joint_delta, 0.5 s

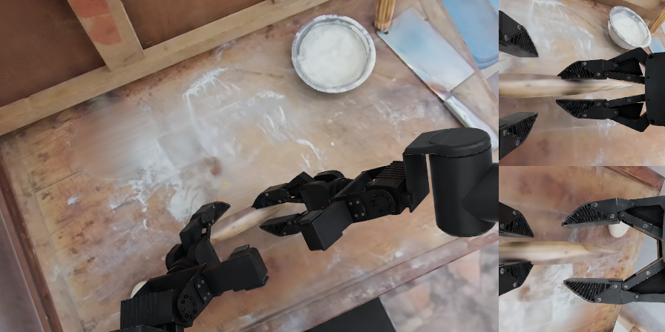R joints -26 -59 75 -106 -3 6 17, 322 -76 90, 23 67 -71, 94 5 35, 30. L joints 10 22 -38 -116 -49 26 -47, 313 -19 106, 35 -55 -76, -92 -5 -39, 70. Camera 188 5 1090, 21 -9 -97, -39 -92 0

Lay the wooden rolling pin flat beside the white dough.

R500475496455492522500470 L498501497499501502501500
